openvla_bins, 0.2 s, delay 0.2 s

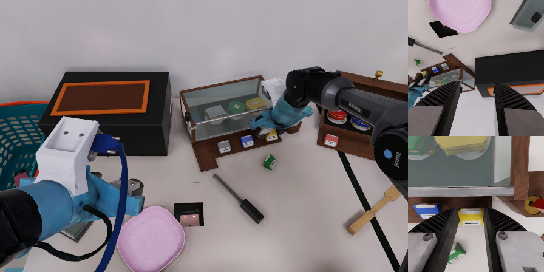R 188 -10 743, -7 38 92, 96 -23 17, 33. L -148 77 436, 13 0 99, -98 -16 13, 48. Camera 752, 0 -63 -77

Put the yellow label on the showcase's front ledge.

129 127 127 128 128 128 0 128 128 128 128 128 128 128
